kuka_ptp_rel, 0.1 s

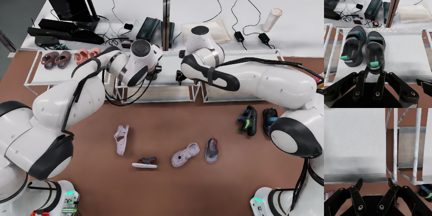R joints 33 34 2 -82 0 115 32, 581 -120 194, 0 1 -100, 6 -100 -1, 85. L joints -71 30 36 -97 -5 141 -40, 618 98 233, 41 0 -91, 4 -100 2, 36. Camera 6 6 1012, 46 2 -89, 3 -100 0

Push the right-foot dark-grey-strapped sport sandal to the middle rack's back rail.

R: PTP_REL {A1 0.00, A2 -0.11, A3 0.00, A4 -0.19, A5 0.00, A6 0.07, A7 0.01}
R: GRIP(85.3)
L: PTP_REL {A1 0.42, A2 0.34, A3 -0.17, A4 0.61, A5 -0.18, A6 -0.22, A7 0.25}
L: GRIP(36.2)
